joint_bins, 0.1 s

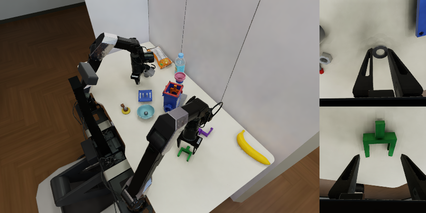R joints 9 123 -103 83 -6 -16, 297 -292 54, -17 -14 -98, 46 -88 5, 69. L joints -17 122 -98 68 -1 28, 323 232 40, -2 1 -100, -71 -71 1, 25. Camera -15 -563 831, 34 54 -77, 85 -53 0

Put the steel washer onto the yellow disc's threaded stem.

128 128 128 128 128 128 184 120 125 129 130 127 118 0
